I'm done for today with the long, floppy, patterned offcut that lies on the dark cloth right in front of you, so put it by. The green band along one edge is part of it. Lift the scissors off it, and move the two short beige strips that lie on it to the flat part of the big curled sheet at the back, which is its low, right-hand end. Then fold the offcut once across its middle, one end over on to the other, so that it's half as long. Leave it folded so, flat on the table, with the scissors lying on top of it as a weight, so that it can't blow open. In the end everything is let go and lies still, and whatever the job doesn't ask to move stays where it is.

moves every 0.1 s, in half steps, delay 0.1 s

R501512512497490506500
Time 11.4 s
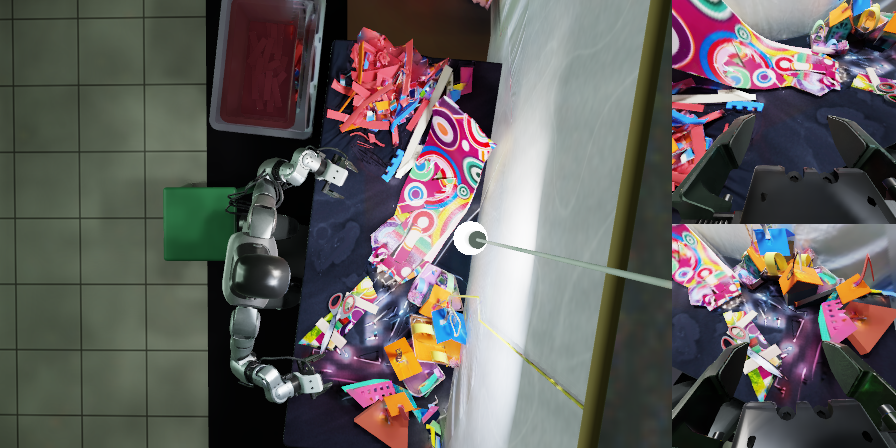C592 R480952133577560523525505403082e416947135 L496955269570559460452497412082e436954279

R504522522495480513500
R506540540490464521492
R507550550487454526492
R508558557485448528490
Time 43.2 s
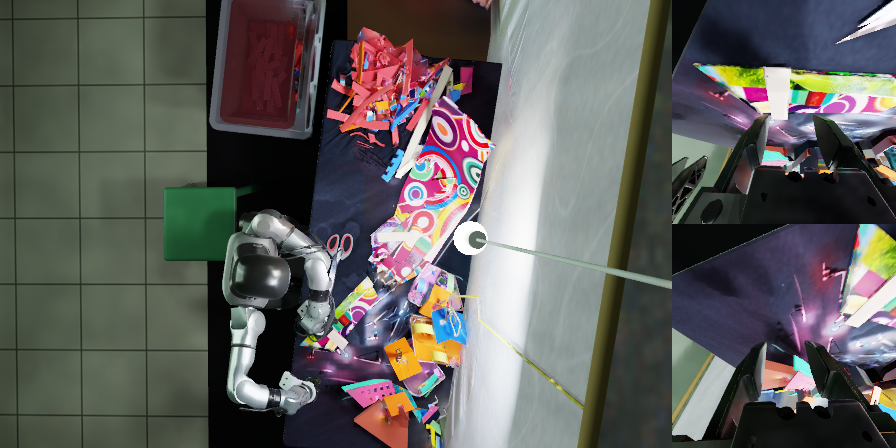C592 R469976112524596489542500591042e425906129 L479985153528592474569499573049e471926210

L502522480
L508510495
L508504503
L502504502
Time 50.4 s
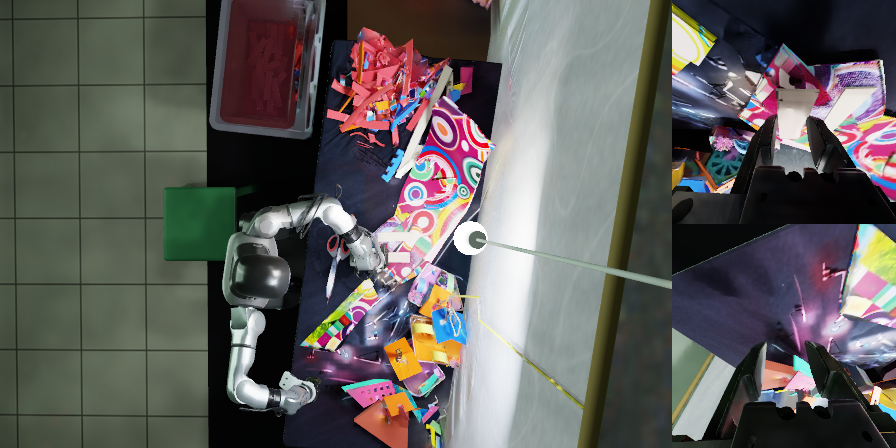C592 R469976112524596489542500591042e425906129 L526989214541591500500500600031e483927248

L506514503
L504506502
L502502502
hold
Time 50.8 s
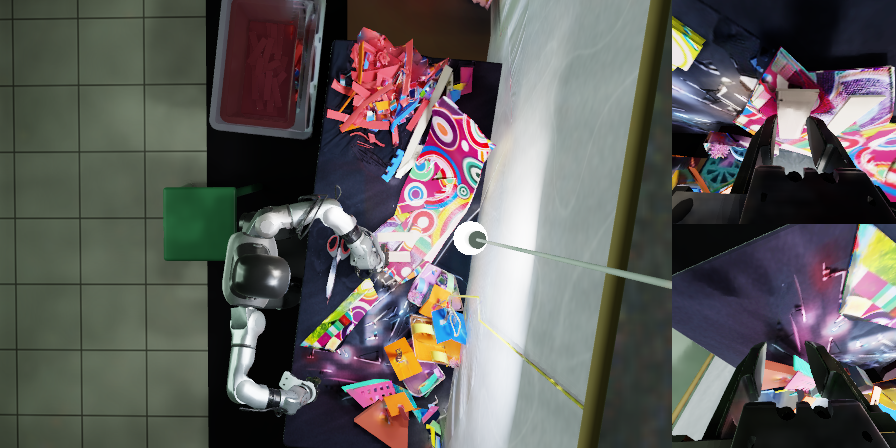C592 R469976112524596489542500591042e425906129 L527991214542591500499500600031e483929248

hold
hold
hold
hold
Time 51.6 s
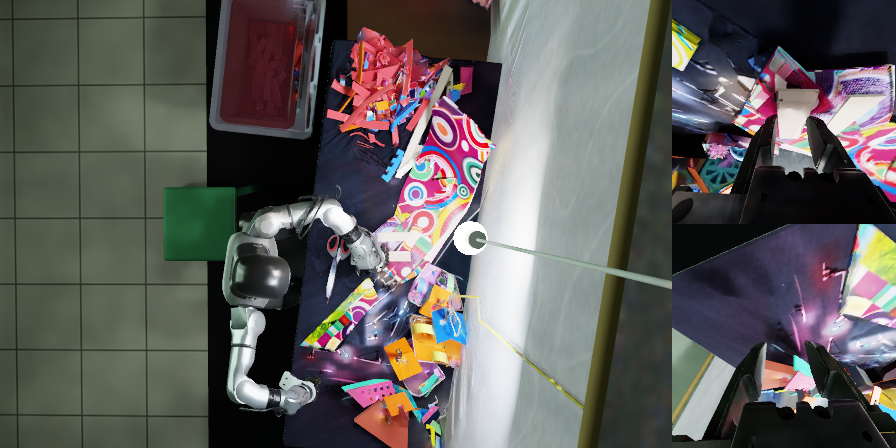C592 R469976112524596489541500591042e425905129 L527991214542591501500499600034e483929248

R498518555502484496494 L500478500500500500510
R498522571504480496494 L500458500
R496528579506478495494 L484434524498502504500
R496532579506478495500 L467422548497502510500
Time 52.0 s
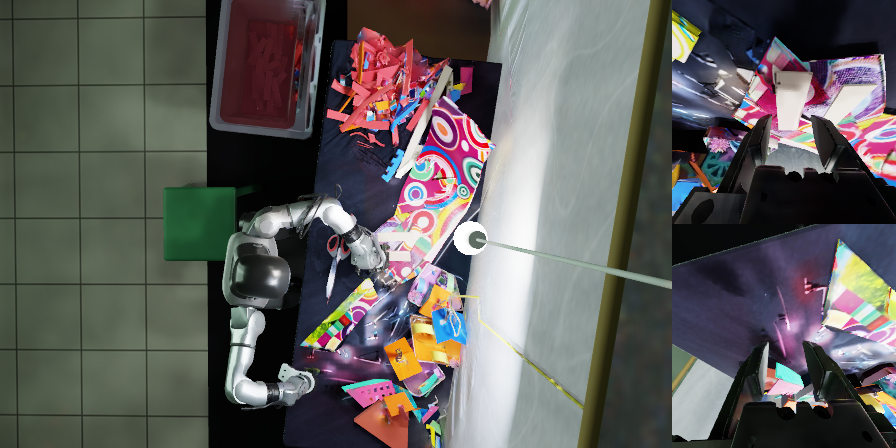C592 R469980123528596494531497595036e424905129 L527985216543590502500498600044e482925252

R497538567502482496500 L444438576496506515500
R498544559502484496500 L428462580494512517500
R497538543502488496500 L423476589492512519500
R497530530500492498500 L423478585492514519500
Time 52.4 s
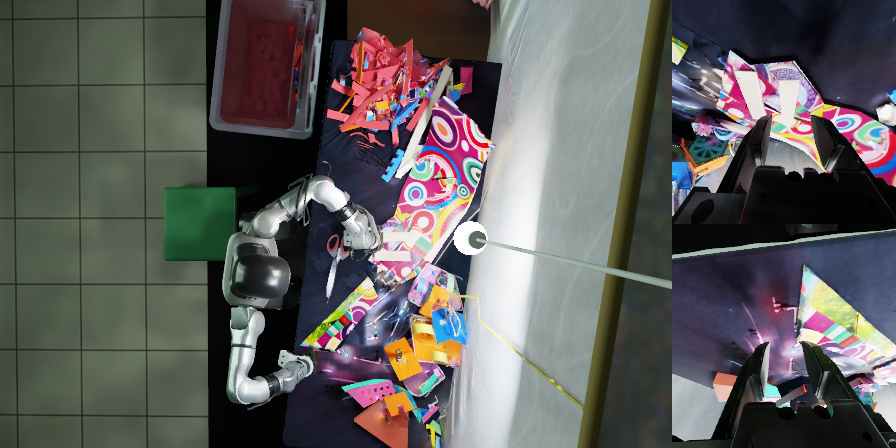C592 R468986133531595498522495597035e425907128 L518977235535594501500499600044e475918268

R498516516 L425476588492514517500
R497510510 L425478590494514517500
R496504504 L433482586496514517500
R496504504 L438484581498512516500
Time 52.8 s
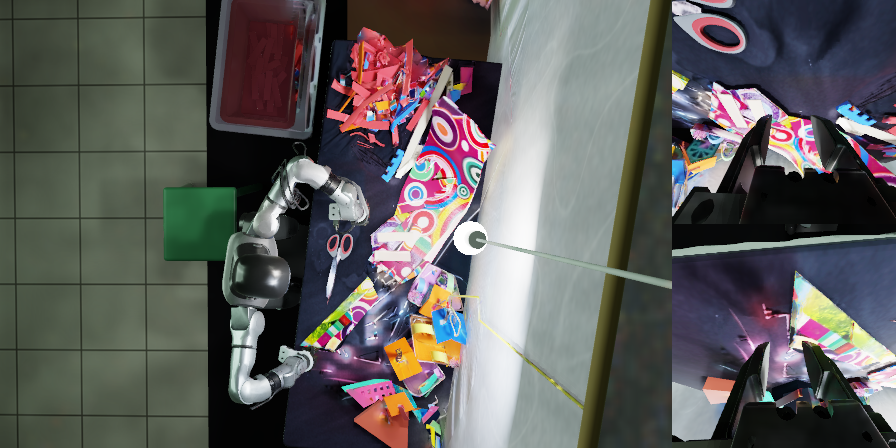C592 R468988134531595498521495598035e425909128 L506972252526596495504504600044e462914279

R497504506 L450488564497510512500
R497504506 L463490552499506510500
R497502506 L479494526499506506500
R498502504 L491496513
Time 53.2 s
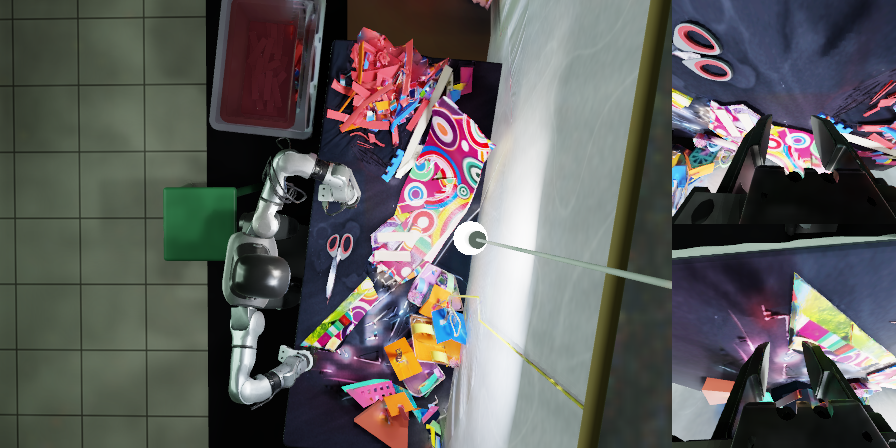C592 R468988135531595498520495598035e426909128 L499971262520598493509505600044e455912283

L496498504
hold
hold
hold
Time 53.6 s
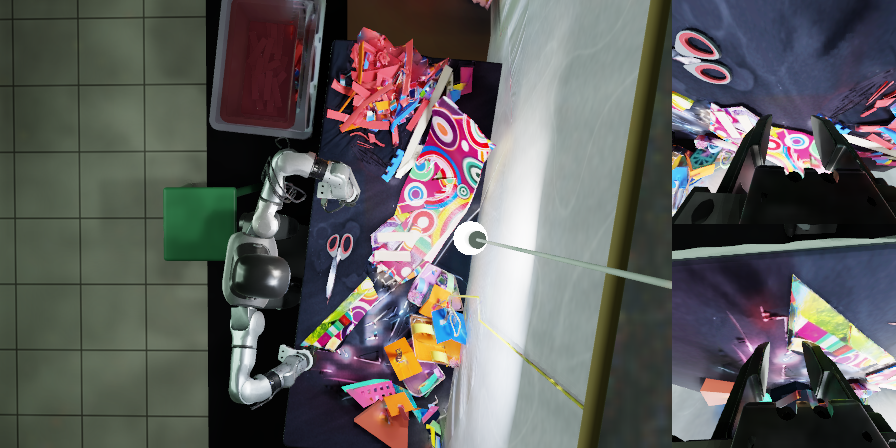C592 R468989135531595499520495598035e426909128 L499970262520598493509505599044e455912283

hold
hold
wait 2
R500504500500500498495
R500510502502498498495
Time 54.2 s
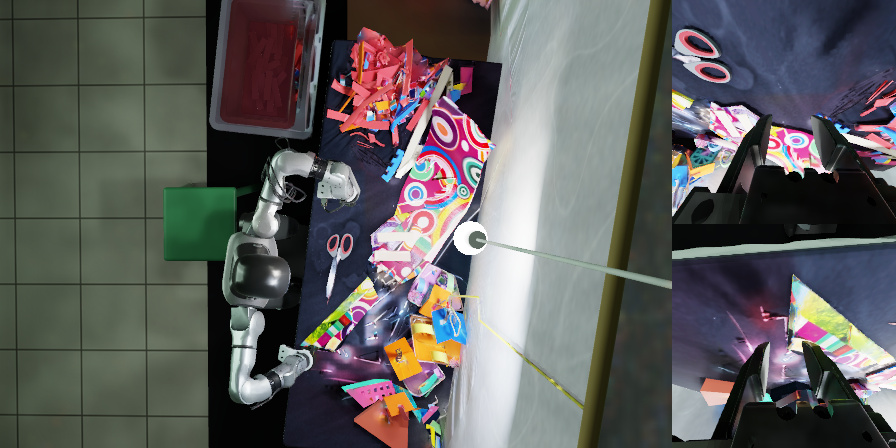C592 R468989135531595498520495598033e426910127 L499970262520598493509505599044e455912283

R501514506
R503514506
R504510502
R502510498
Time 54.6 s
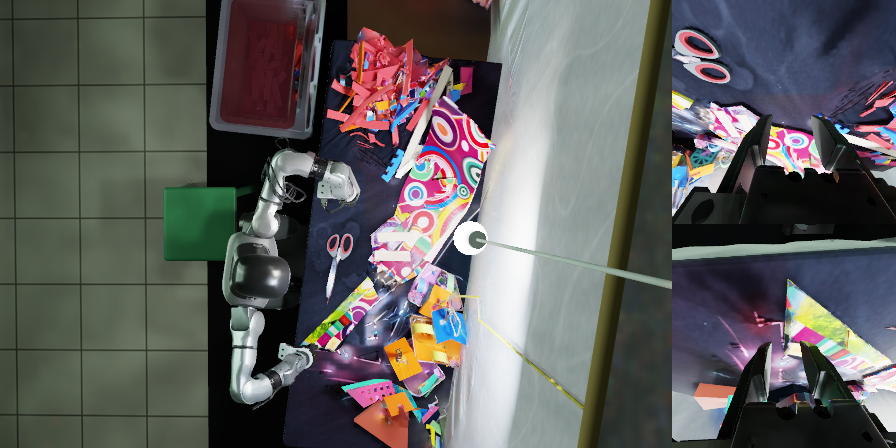C592 R468991137532595500519493598030e426911127 L499970263520598493509505599044e455912283

R502512498498498500500
R502514498
R502514498
R500510498
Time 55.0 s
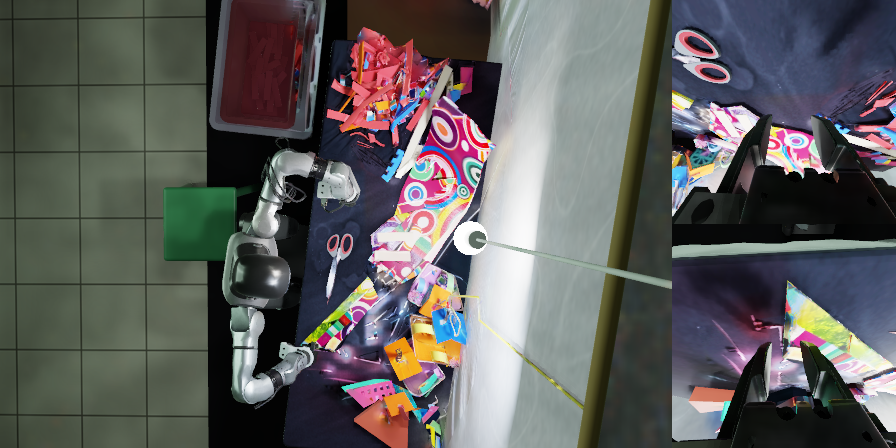C592 R468993137531595500518494598030e427913127 L499970263520598493509505599044e455912283

R500508498
R500508496
R500510498
R500512498
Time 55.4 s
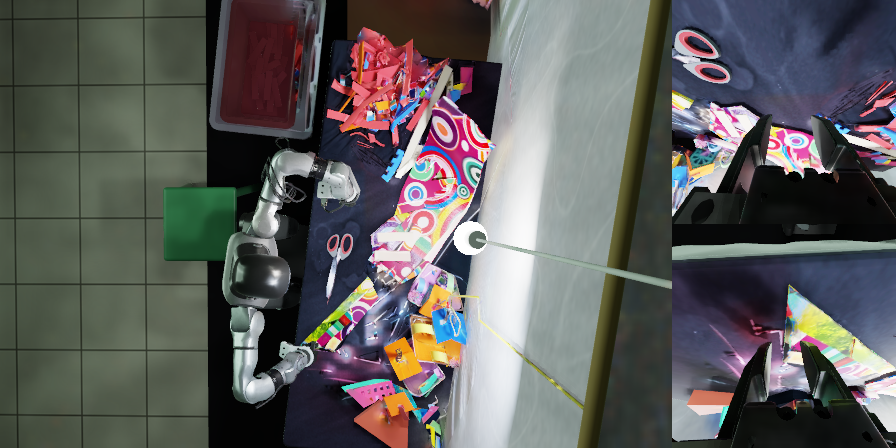C592 R468995137531595500518494598030e427915127 L499970263520598493509505599044e455912283

R502512498
R502510496
R500500500
R500500500
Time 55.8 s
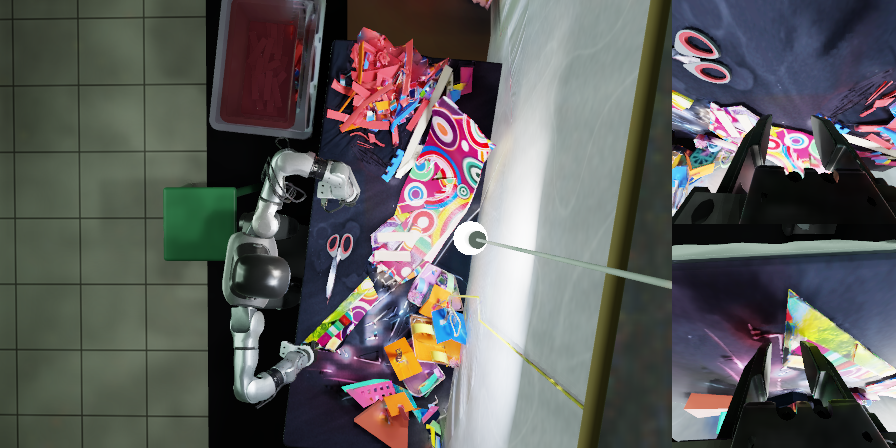C592 R469996137532595500518494598030e428916126 L499970263520598493509505599044e455912283

hold
hold
R498500498500500500470
R498500498500500500470
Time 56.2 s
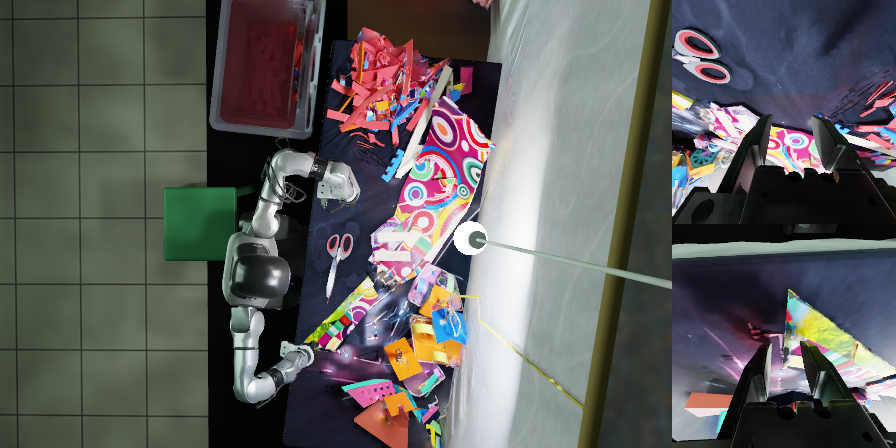C592 R469996138533595501517493598017e428916126 L499970263520598493509505599044e455912283

R495502494498500502484
R496504500500500502492
R496502500500500502492
R498502500502500502492
hold
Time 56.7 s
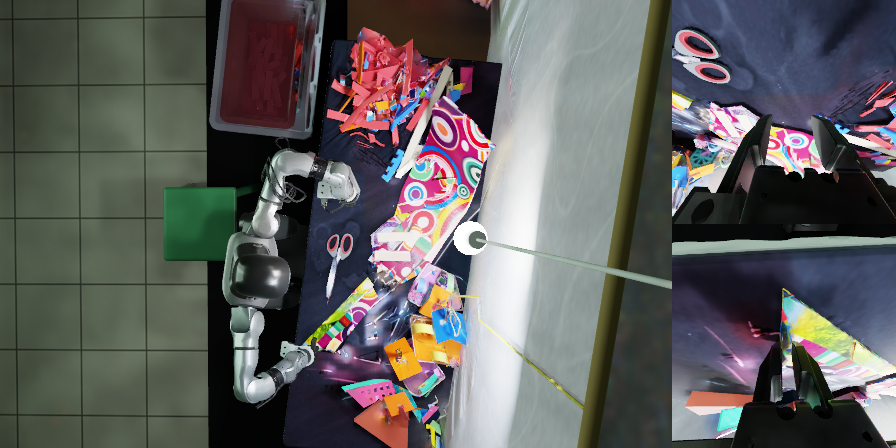C592 R469996137533595500518494598009e428916126 L499970263520598493509505599044e455912283

hold
hold
hold
R498482502502502500492
R500462504504504500492
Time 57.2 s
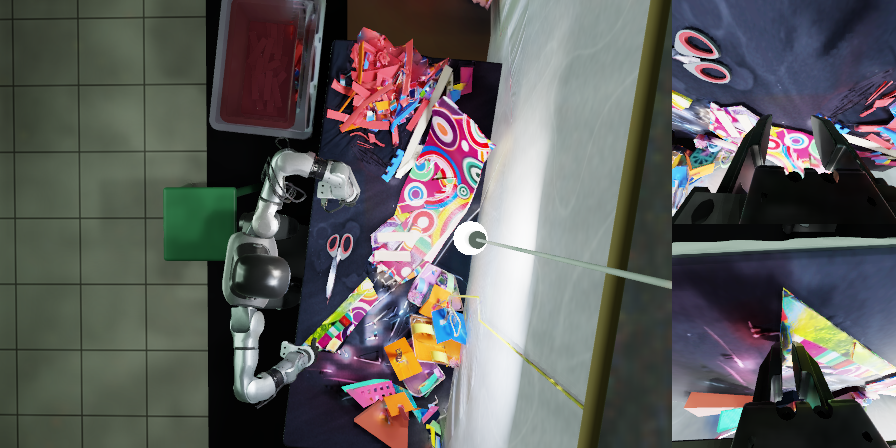C592 R469996137532595500518494598009e427914127 L499970263520598493509505599044e455912283

R509426513510510499492
R527400525513516495492
R535394541513526495492
R538402552512532497492
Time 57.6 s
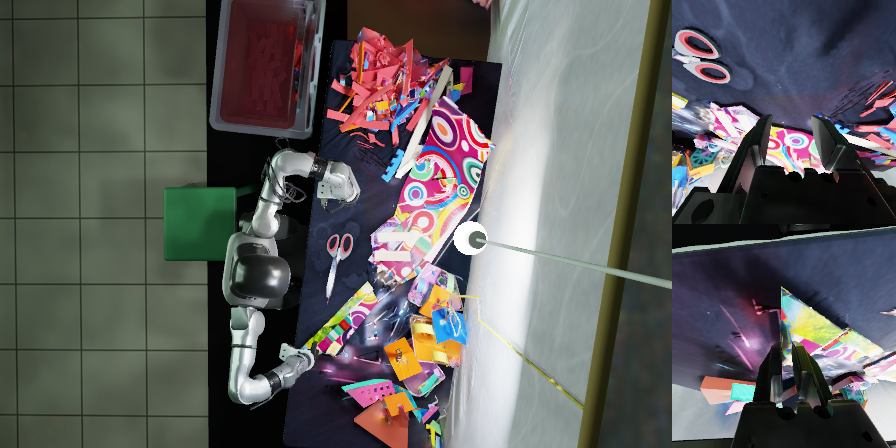C592 R471981138533595500526491596009e426907128 L499970263520598493509505599044e455912283

R547412561506538499492
R553418565502544500492
R562430572496548502492
R566440571492552505492
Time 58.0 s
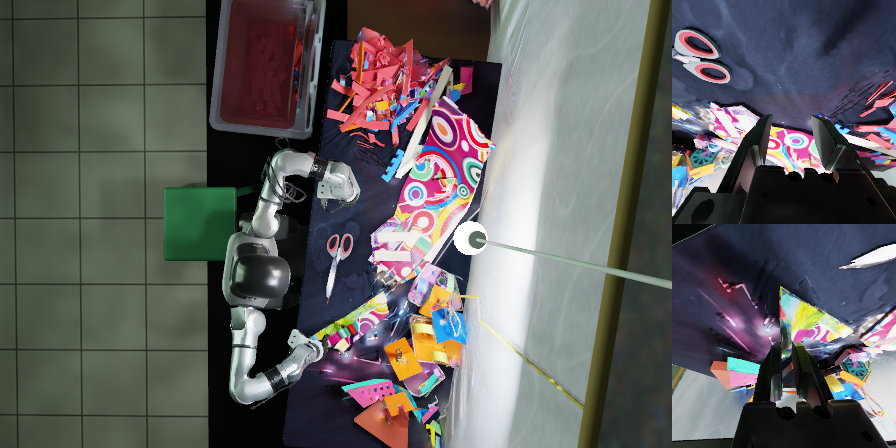C592 R480968150532595493548490587009e432909129 L499970263520598493509505599044e455912283

R568458571491554507492
R569470563487558509492
R570492557487562509492
R570510551485564512492
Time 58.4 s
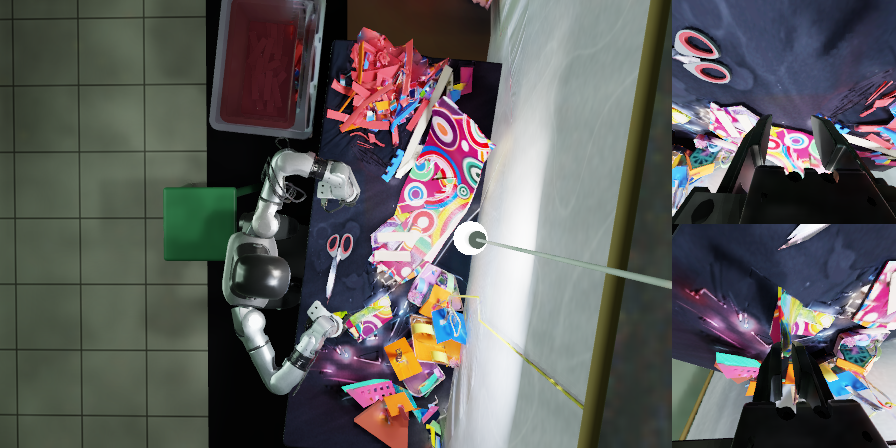C592 R494961166526595481569495573009e454918137 L499970263520598493509505599044e455912283

R559542548490562515492
R564548550493560511492
R563558546496556504492
R565560545498552498492
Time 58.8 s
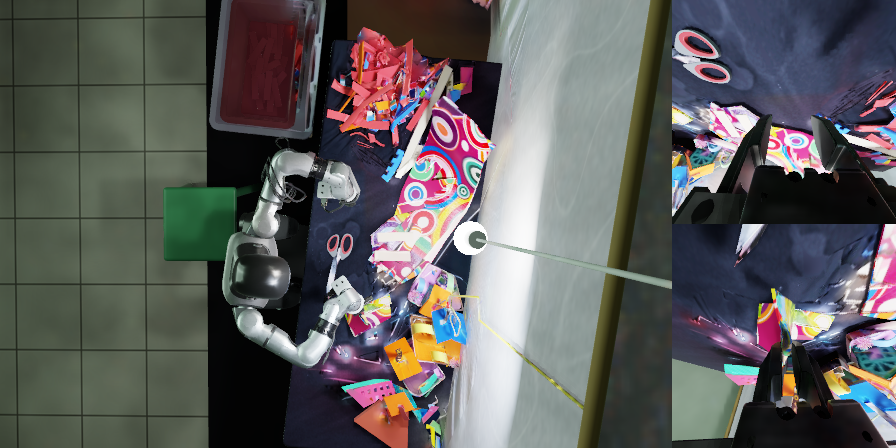C592 R502971177510595471586507551009e469918155 L499970263520598493509505599044e455912283

R558562532501544492492e519534599
R549562523501536490492e506534590
R537554510503526488492
R524560514503518490492
